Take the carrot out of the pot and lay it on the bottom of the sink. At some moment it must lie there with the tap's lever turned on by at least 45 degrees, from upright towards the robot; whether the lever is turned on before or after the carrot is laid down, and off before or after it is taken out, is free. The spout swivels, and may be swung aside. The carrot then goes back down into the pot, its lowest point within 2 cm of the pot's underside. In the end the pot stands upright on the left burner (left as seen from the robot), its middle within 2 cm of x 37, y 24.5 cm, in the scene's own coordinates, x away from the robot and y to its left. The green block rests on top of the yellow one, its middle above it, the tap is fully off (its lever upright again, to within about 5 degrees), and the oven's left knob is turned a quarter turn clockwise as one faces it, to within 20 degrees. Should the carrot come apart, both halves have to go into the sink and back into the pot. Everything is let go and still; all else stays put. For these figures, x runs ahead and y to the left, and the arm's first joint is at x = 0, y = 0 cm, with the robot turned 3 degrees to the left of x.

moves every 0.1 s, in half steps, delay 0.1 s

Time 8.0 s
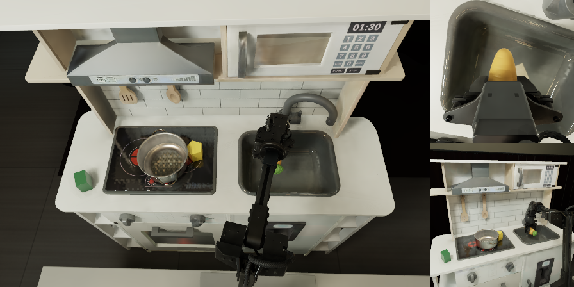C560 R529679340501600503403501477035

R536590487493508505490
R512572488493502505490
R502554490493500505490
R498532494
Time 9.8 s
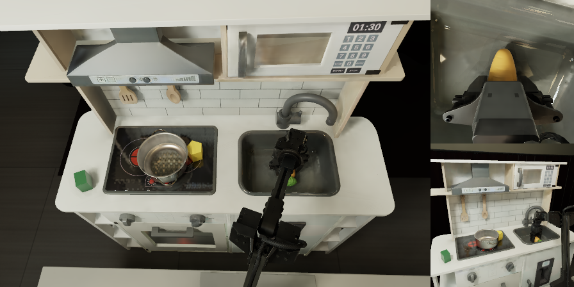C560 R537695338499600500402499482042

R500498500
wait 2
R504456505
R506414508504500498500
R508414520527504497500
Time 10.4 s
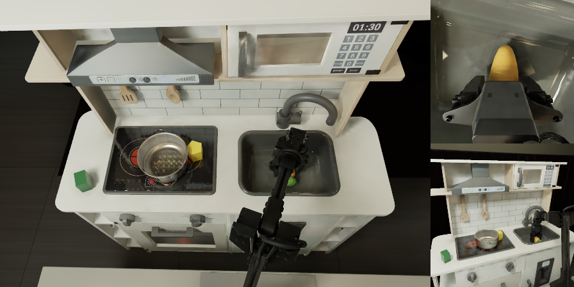C560 R537692338498600497402497483046

R509428522545508499500
R514434524562514498500
R524442520572520501500
R527442519574520500500
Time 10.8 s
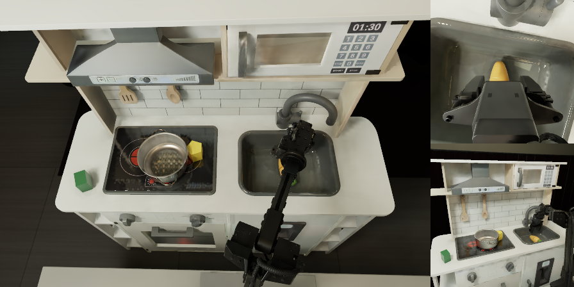C560 R537679345498595533401502488046

R529438518574520500500
R529444518572522501500
R529446518572522501500
R527462519564520502500
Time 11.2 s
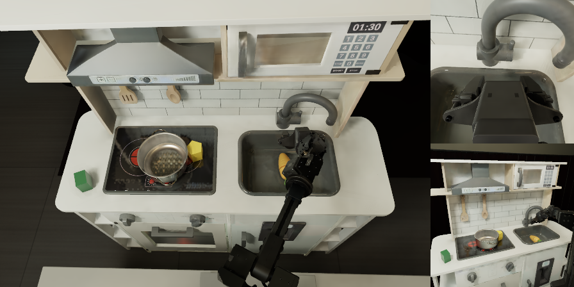C560 R541668352504563578400503502046

R527478519554520504500
R513494531530512505500
R501502545510502502500
R496504532
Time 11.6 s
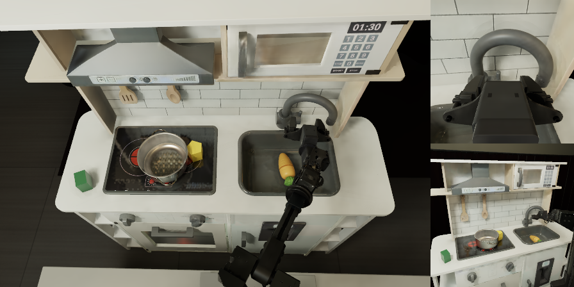C560 R546663357512535593401499513046

R497500514
R498498505
R498496505
R497496503
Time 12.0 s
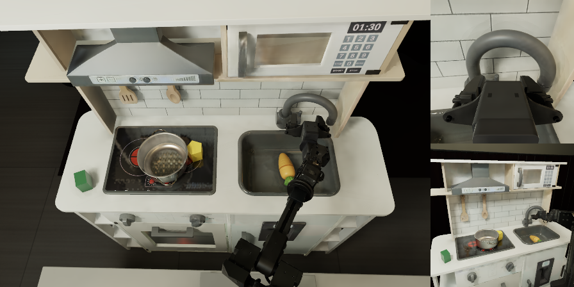C560 R546663359512535593401499513046

hold
hold
hold
R498508516499500498475
R498514531499500498475
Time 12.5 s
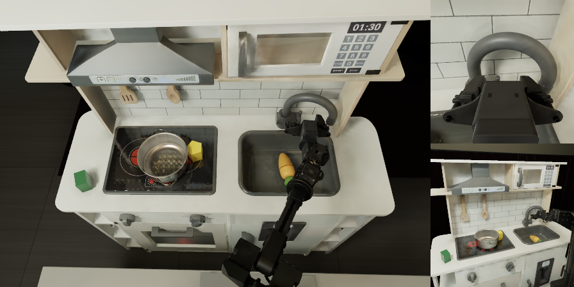C560 R546663360512534593401499513040

R494522537498500501486
R493524535
R496522532499498503500
R497518529500500504500
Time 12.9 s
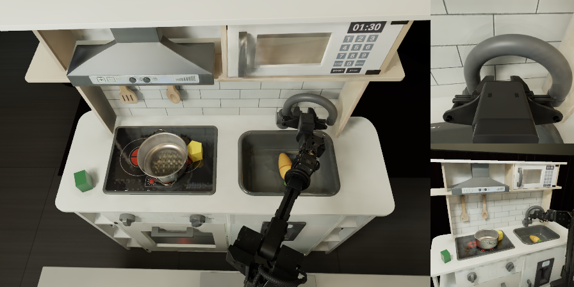C560 R545666367512534593401500513020

R498512516
R496508506
hold
hold
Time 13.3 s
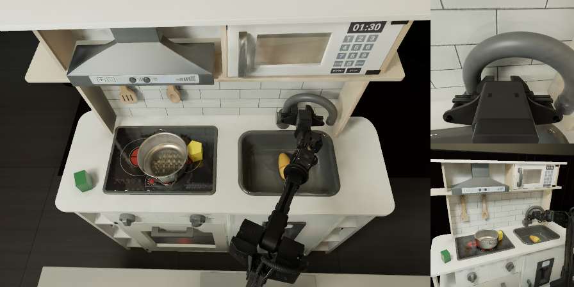C560 R545668369512535593401499513020

hold
hold
hold
R500500500500500500487
R500498500502500499487
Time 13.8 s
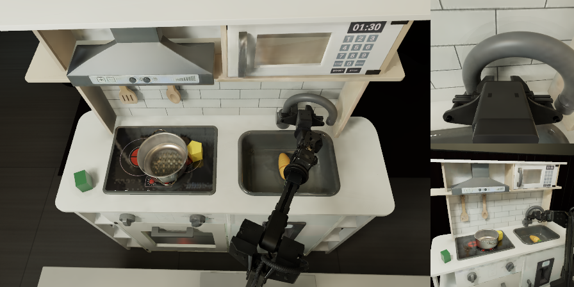C560 R545668369512535593401499513017

R500500500500500500494
hold
hold
hold
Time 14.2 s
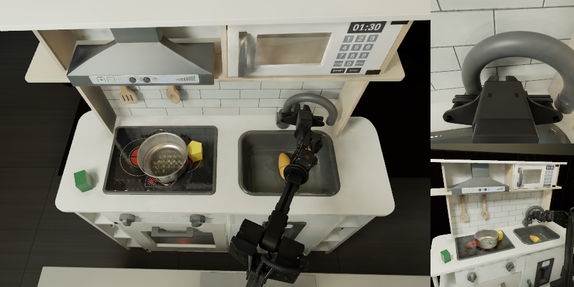C560 R545668369512534593401497514008

R502496484502498499500
R501496467
R502502462
R498512464
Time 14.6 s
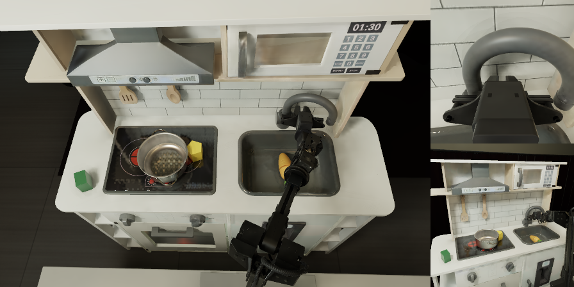C560 R545668368511534593401498513009

R498518468499498498500
R497524471
R499534477
R498548479494500502500
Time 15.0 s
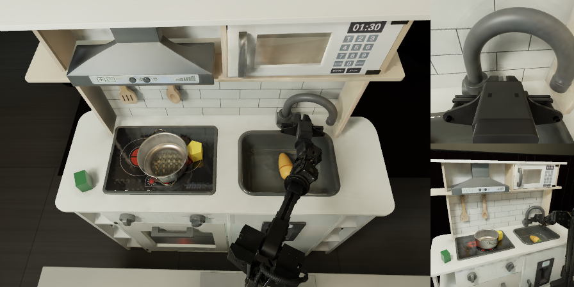C560 R545670364511532594401498512009

R498540484493500503500
R496528486493500503500
R497520488494500500500
R497520488494500500500
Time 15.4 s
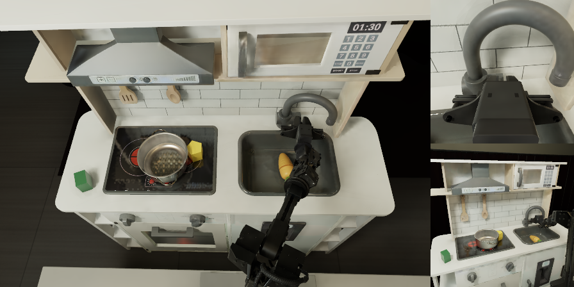C560 R545671363511531594401497513009

R495520489
R497520488
R498514490
R500510494
R498510494
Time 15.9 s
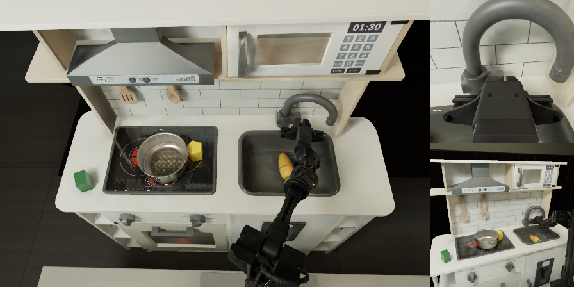C560 R545672362511532594401497513009

R498510494
R498508496
R498508496
R498508496
R498508496
R498506496
R498508496
R500506496
R498508496
R500482500499500498500
R500454506502500495500
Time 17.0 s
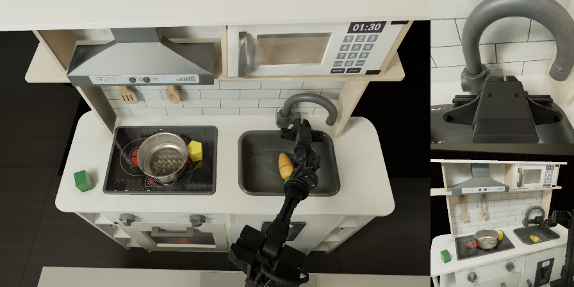C560 R545673362511533594401497513009

R500462515500500494500
R500474526498498496500
R500472532
R503468540507500497500
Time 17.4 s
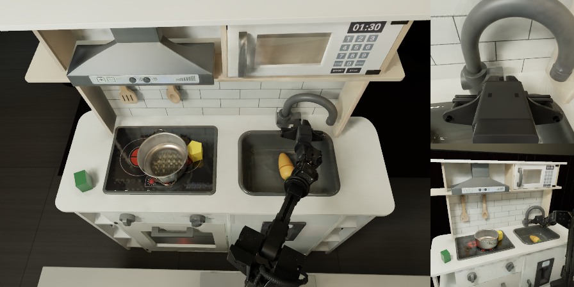C560 R545673362511539591401498513009

R503464549511502495500
R502474551508500499500
R501486534
R501492519
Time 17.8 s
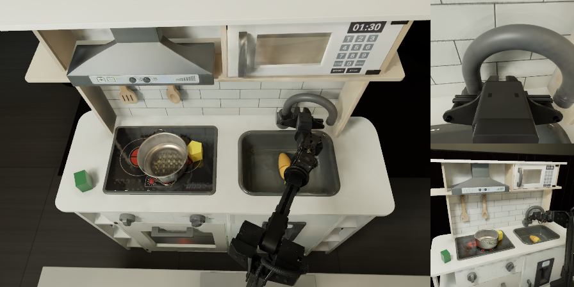C560 R545668368512536593401498513009

R501490513
R500490511
R500490511
R500490511
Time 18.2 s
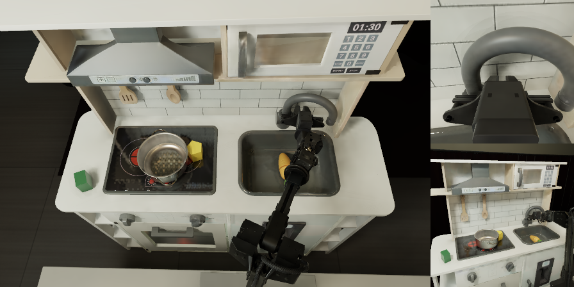C560 R545668369511535593401497513008

R501494508
R500494506
R500492506
R502492506
R500492506
R500494506
R500494506
R500492506
R500492506
R500492506
R500494506
R502492506
R500492506503500497516
R502492506503500497516
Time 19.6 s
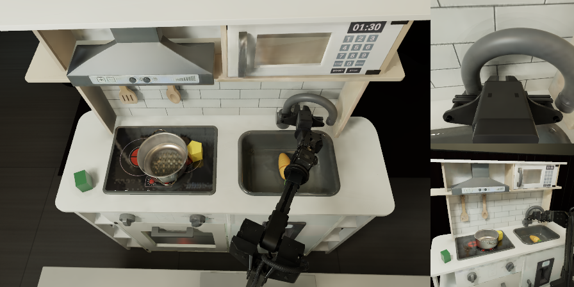C560 R545668370511535593401499513011

R502494504502500499510
R498494501
R500494500
hold
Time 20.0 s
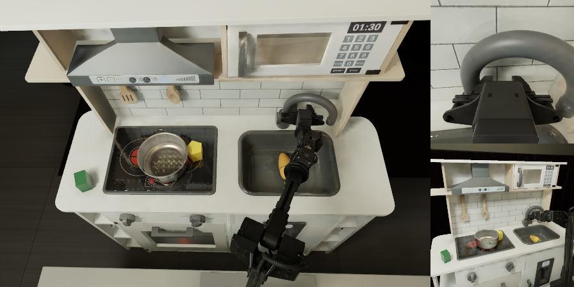C560 R545668370512535593401500512024

R500496500
R500488480503500501500
R500480459503500503500
R497490441490498502500
R498496432480496500500
R491502443465488495500
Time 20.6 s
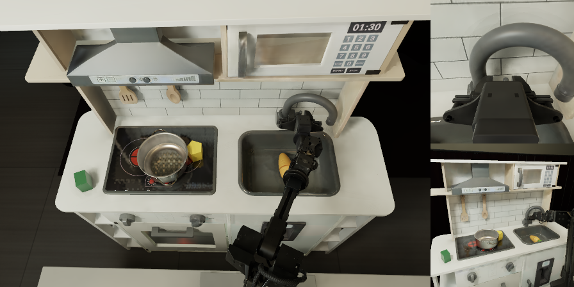C560 R543668364509540591401498510024

R501504461465494495500
R500510463454492493500
R489528459437484494500
R485544459428480493500
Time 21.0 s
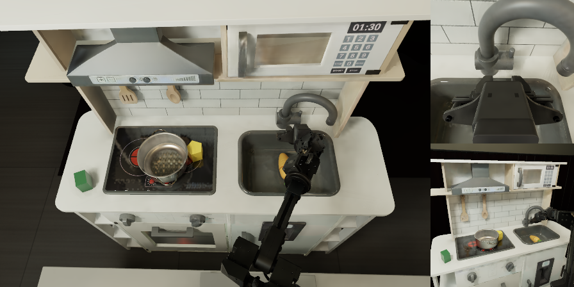C560 R541672354502568573400502502024

R483546459425480497500
R483544459425482497500
R479544461429482497500
R481540465434484497500
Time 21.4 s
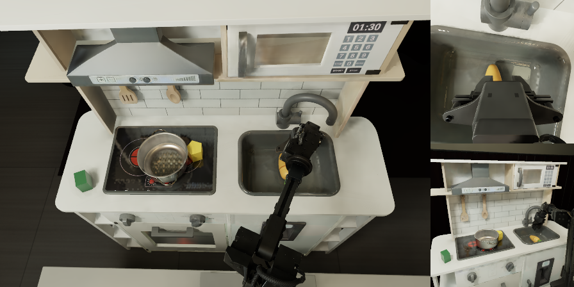C560 R539678343499596529401502487024

R486530478454488498500
R491522489473492498500
R497512493487498499500
R499504498
